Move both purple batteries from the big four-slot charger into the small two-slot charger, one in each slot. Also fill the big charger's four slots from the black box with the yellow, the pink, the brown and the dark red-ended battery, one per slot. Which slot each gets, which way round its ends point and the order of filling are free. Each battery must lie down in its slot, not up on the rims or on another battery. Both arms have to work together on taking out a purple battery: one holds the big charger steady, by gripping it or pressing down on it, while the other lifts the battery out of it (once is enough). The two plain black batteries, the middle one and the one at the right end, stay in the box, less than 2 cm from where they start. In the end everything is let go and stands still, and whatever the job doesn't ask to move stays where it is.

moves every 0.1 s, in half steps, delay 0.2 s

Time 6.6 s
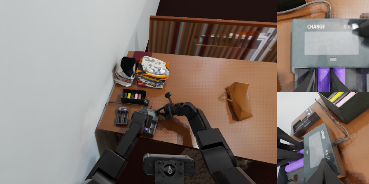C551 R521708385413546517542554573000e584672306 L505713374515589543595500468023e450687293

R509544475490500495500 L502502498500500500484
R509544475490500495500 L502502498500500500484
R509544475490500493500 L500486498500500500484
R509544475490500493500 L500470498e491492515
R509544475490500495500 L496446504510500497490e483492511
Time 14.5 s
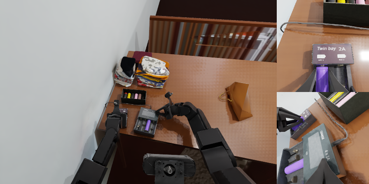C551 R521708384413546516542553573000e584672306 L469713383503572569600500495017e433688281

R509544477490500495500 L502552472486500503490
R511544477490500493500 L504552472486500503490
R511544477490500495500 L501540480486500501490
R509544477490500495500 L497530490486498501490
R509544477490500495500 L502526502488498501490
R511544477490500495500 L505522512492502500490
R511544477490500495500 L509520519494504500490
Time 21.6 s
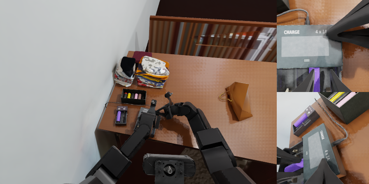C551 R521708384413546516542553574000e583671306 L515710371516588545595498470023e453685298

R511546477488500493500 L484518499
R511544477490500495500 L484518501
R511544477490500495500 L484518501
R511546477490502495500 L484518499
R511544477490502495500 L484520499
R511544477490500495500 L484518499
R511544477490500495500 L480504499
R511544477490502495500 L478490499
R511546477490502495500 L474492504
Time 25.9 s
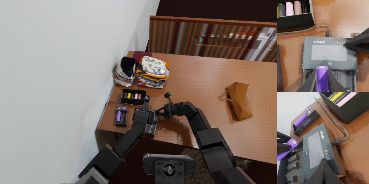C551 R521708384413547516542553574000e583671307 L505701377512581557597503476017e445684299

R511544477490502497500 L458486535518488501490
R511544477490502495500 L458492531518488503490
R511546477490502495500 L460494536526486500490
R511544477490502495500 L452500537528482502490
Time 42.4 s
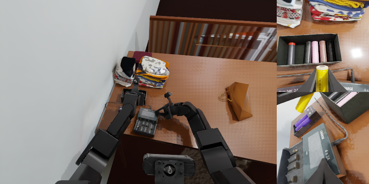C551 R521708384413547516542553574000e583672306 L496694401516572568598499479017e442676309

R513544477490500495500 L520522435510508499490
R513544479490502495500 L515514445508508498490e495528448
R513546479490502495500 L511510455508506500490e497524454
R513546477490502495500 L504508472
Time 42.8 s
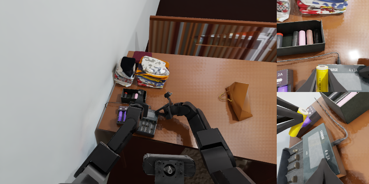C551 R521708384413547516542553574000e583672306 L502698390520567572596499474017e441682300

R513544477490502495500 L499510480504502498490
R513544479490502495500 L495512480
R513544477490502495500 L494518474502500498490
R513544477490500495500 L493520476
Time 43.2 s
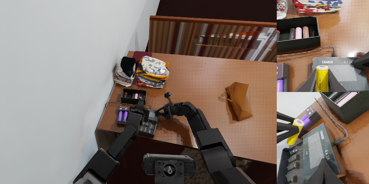C551 R521708384413546516542553574000e583672306 L503699385523563575596500471017e441685294

R513544477490500495500 L491514483502500500490
R513544479490502495500 L491508486
R513546479490502495500 L489514483504500500490
R513544477490502495500 L489516481
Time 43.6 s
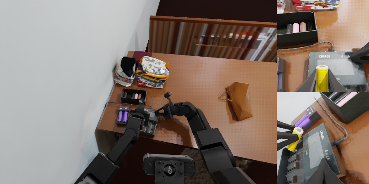C551 R521708384413546516542553574000e583672306 L504702382524561575596498471017e441687290

R513544477490502495500 L489514485
R513544477490500495500 L492504492
R513544477490500495500 L492500496
R513544479490502495500 L492498496
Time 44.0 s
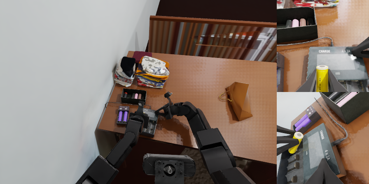C551 R521708384413547516542553574000e583672306 L503704380524560576596498471017e440688288

R513544479490502495500 L492498496
R513544477490500495500 L492500496
R513544477490502495500 L494502496
R513544477490502495500 L498504496
R513544477490500495500
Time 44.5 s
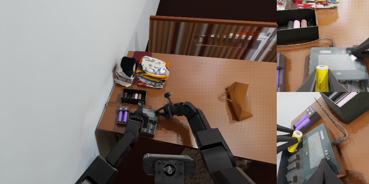C551 R521708384413547516542553574000e583672306 L502703380524560576596499471017e439688288

R513544477490502497500
R513544477490502495500
R513546477490502495500
R513544477490500495500 L496504500
R513544477490500495500 L490506503500498502490
R513546477490502495500 L490516499
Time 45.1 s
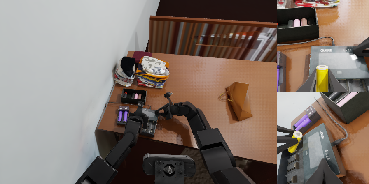C551 R521708384413547516542553574000e583672306 L502704379524560576596499471017e439688287

R513544479490502495500 L494526496
R513544477490502495500 L493532488490500503490
R513544477490502495500 L489534483484498505490
R513544477490502497500 L489524481482498505490
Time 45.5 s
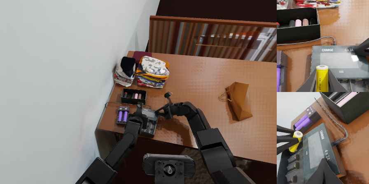C551 R521708384413547516542553574000e583672306 L501705379523559577596500471017e438688286

R513544477490500495500 L490524475480500505490
R513544477490502495500 L492522474480500507490
R513546479488502495500 L494520474480500507490
R513544479490502495500 L499518484486502505490
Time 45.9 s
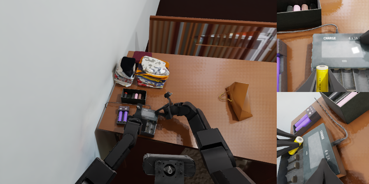C551 R521708384413546516542553574000e583672306 L499709375521568570596500472017e438688286

R513544479490502495500 L506514496484500505490
R513544479490502495500 L510516499478500505490
R513546477488502495500 L516518503478500505490
R513544479490502495500 L512516503484500503490
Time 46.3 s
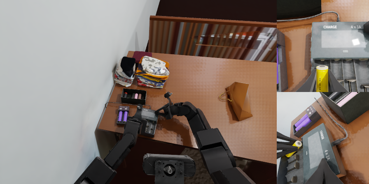C551 R521708384413547516542553574000e583672306 L498711372518577562596500472017e438687287

R513544479490502497500 L514514505482500503490
R513544479490502495500 L514514505474500506490
R513544479488502495500 L515514509476500505490
R513544479488502495500 L513510509488502503490
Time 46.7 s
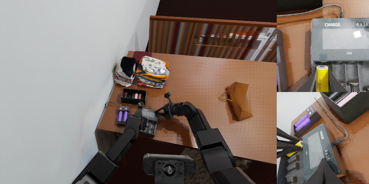C551 R521708384413546516542553574000e583672306 L498712373515583554596501472017e439686292

R513544479490502495500 L508508504
R513544479490502495500 L508506500
R513544479490502495500 L506506500
R513544479490502495500 L506506500
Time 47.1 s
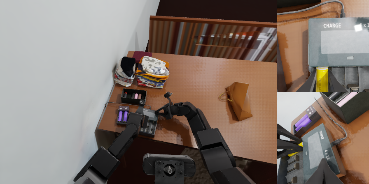C551 R521708384413546516542553574000e583672306 L499713374513588546596501472017e441684296

R513544479490502495500 L506504500
R513544479490502495500 L506504500
R513544477490500495500 L504504500
R513544479490500495500 L504504500
R513546479490502495500 L502504500498500500514
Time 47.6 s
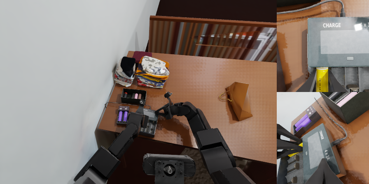C551 R521708384413546516542553574000e583672306 L499714374512588545596501472017e442684296

R513544479490502495500 L500504500498500500506
R513544477490502495500 L502498504
R513546477490500495500 L502492506
R513544477490500495500 L499462512512498497500
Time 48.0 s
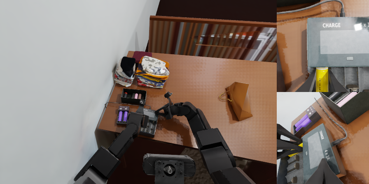C551 R521708384413546516542553574000e583672306 L500714374513589545596500472018e442684297

R513546479488502495500 L495434518524498495500
R513546477490502495500 L486434539518498499500
R513544477490500495500 L477452557506496504500
R513544477488502495500 L463462578501492510500
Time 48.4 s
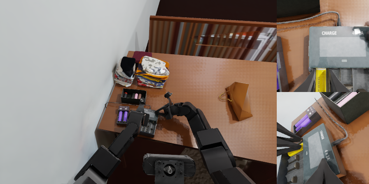C551 R521708384413546516542553574000e583672306 L501708376514586550596501472021e442683298

R513544479488502495500 L469474556500492506500
R513544479490500495500 L473484550498492506500
R513544479490500495500 L471490554496494508500e497462548
R513546479490502493500 L466482574497492510500e500450562
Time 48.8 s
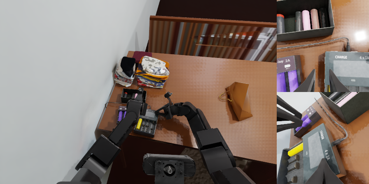C551 R521708384413546516542553574000e583672306 L497701387508585552597506475021e442678307

R513544479490502493500 L473476558500494508500
R513544477490500493500 L473492550498494506500
R513544477490500495500 L473506554496494508500
R513544477490502495500 L464500570495490510500
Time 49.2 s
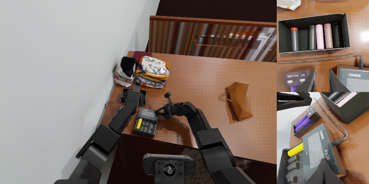C551 R521708384413546516542553574000e583672306 L492698399502587550597510479021e443670316

R513546477490502495500 L479486555498494506500
R513544477490500495500 L487494551498494506500
R513544477490500495500 L481510555494494506500
R513544477490502495500 L474512562492492508500
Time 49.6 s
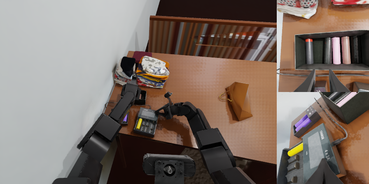C551 R521708384413546516542553574000e583672306 L486699410493587548597517483021e445663324

R513546477490502495500 L479498547496492506500
R513544477490500495500 L484516527
R513546477490500495500 L489532515
R513544477490502495500 L484538509
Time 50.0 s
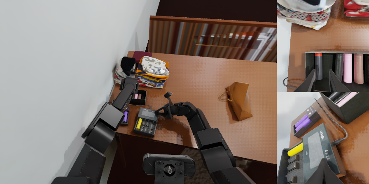C551 R521708384413546516542553574000e583672306 L482700421488588546597521486021e449655330

R513544477490502493500 L488526509
R513544477490500495500 L497508510
R513544477490500495500 L503502510
R513546479490502495500 L504502508
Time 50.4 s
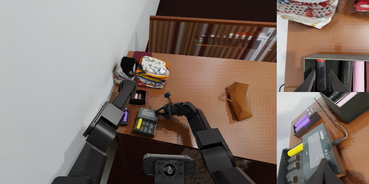C551 R521708384413546516542553574000e583672306 L478707422487589545597522486021e451654331

R513544479490502495500 L502508506
R513544479490502495500 L502508506
R513544479490502495500 L502506506
R513544477490502495500 L504504508
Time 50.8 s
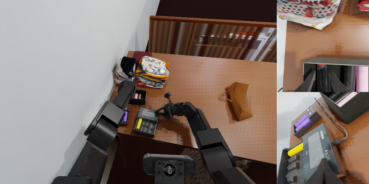C551 R521708384413546516542553574000e583672306 L478709423487588545597521486021e452653332

R513544479490502495500 L504498506
R513544479490500495500 L506494504
R513546477490502495500 L508492506
R513546479488502495500 L506492504
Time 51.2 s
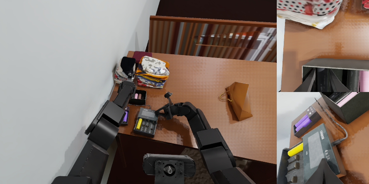C551 R521708384413546516542553574000e583672306 L477712423486589544597522486021e453652333

R513544477490502495500 L508490504
R513544479490502495500 L508490506
R513544477490502495500 L506492504
R513544479490502495500 L506492504
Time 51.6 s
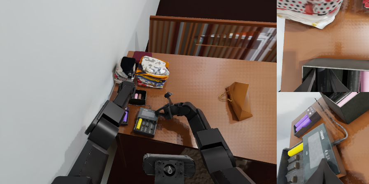C551 R521708384413546516541553574000e583672306 L477712423487589544597521487021e453652333

R513544479490502495500 L504494502
R513544479490502495500 L504496502
R513546477490502495500
R513544479490502495500
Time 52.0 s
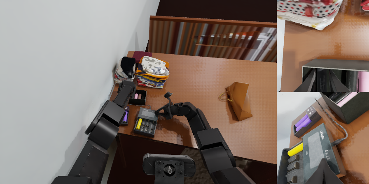C551 R521708384413546516541553574000e583672306 L477711424487588545597521487021e453652333

R513544479490502493500
R513546477490502493500
R513544477490500495500 L496506502
R513544477490500495500 L494510506500500502500
R513544477490502495500 L494514504
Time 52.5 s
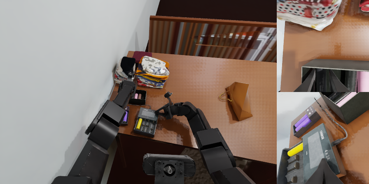C551 R521708384413546516542553574000e583672306 L478711424488588545597520486021e453652333

R513544477488502495500 L492520498
R513544477490502495500 L492522496
R513544477490502495500 L494522496
R513546477490502495500 L498518496
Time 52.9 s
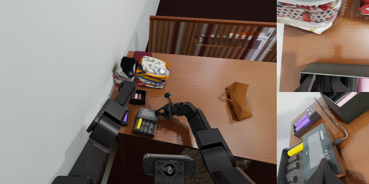C551 R521708384413546516542553574000e583672306 L478712425488588546597521486021e455650334

R513544477490500495500 L502514496
R513544477490500495500 L500514494
R513546477490502495500 L500514494
R513544479490502495500 L498514492
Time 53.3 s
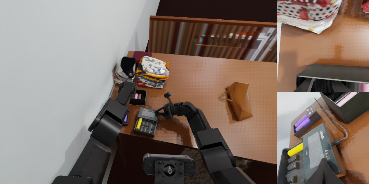C551 R521708384413546516542553574000e583672306 L478714426487588546597521487021e456649334

R513544477490502495500 L498514492
R513544477490502495500 L498510494
R513544477490502495500 L498512492
R513544477490500495500 L498510494
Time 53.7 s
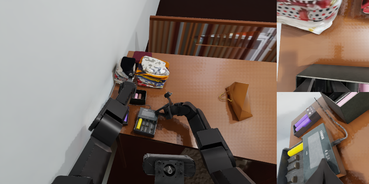C551 R521708384413546516542553574000e583672306 L478714426487588546597521487021e457649335

R513544477490500495500 L498510494
R513544479490502495500 L498508494
R513546479490502495500 L498508496
R513544477490500495500
R513544477490502495500
R513544479490502495500
R513544477490500495500
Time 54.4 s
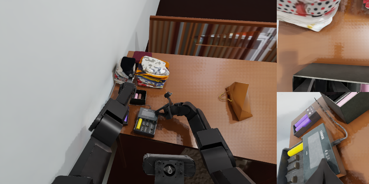C551 R521708384413546516542553574000e583672306 L478715425487588545597521486021e457649335

R513544477490502495500 L500498500500500500479
R513544479490502495500 L500498500500500500479
R513544477490500495500 L500496502500500500483
R513544477490500495500 L500496502500500500483
R513544477490502495500 L500498502500500500483
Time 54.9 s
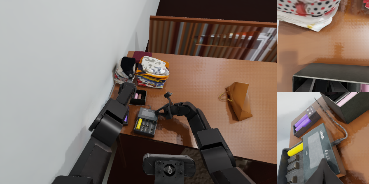C551 R521708384413546516542553574000e583672306 L478715425487588545597521486018e457650334

R513546477490502495500
R513544477490500495500
R513544477490500495500 L504486500504500500490
R513544477490502495500 L506470502508500500490
R513544477490502495500 L512440505518504497490
R513544477490500495500 L502418508522502499490
R513544477490502495500 L497404512526502498490
R513544479490502495500 L509402510526502498490
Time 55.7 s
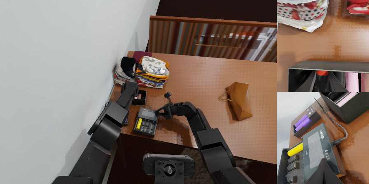C551 R521708384413546516542553574000e583672306 L482709424489587548597520487018e455653332

R513544477490500495500 L529432482522506495490
R513546477490502495500 L537466454518510493490
R513544479490502495500 L538490436514510493490
R513546477490500495500 L525494454508508496490
